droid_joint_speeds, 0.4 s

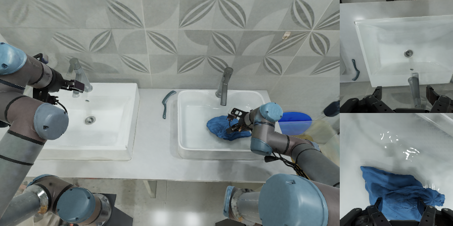R joints 76 -100 142 -146 -77 -41, 416 -283 98, 30 16 -94, -47 88 0, 73. L joints 72 -126 112 -102 -80 -15, 375 439 409, 47 2 -88, 0 100 3, 87. Camera -95 28 970, 56 3 -83, 5 -100 0

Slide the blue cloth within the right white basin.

[0.05, 0.06, 0.05, -0.17, -0.04, 0.23, 0.18, 0.00, 0.00, 0.00, 0.00, 0.00, 0.00, 0.00]
